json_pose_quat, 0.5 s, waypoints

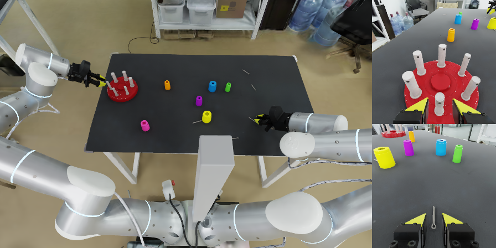R 494 -334 31, 48 61 -63, 78 -62 0, 19. L 674 500 91, 20 -70 -69, -96 -27 0, 30. Camera -85 8 969, 50 3 -87, 4 -100 -1
{"right": {"position": [0.494, -0.334, 0.031], "rotation": [0.188, -0.814, -0.391, -0.385], "gripper": 0.019}, "left": {"position": [0.674, 0.500, 0.091], "rotation": [0.238, 0.733, -0.554, 0.315], "gripper": 0.030}}

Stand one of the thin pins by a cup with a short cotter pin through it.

{"right": {"position": [0.504, -0.321, 0.015], "rotation": [0.188, -0.814, -0.392, -0.386], "gripper": 0.018}, "left": {"position": [0.679, 0.481, 0.072], "rotation": [0.243, 0.732, -0.551, 0.319], "gripper": 0.029}}
